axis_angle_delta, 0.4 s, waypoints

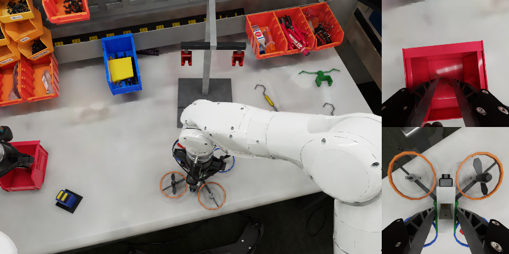R 399 -7 40, 1 1 -100, 49 87 1, 39. L 527 509 40, 19 -6 -98, -26 -97 1, 28. Camera 85 87 916, 46 -10 -88, -22 -98 0

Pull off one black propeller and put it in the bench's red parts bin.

right gripper: 0.0
left position: -1.2 -1.3 8.6; rotation: -0.44 -0.14 -0.89 2.9; gripper: 2.8
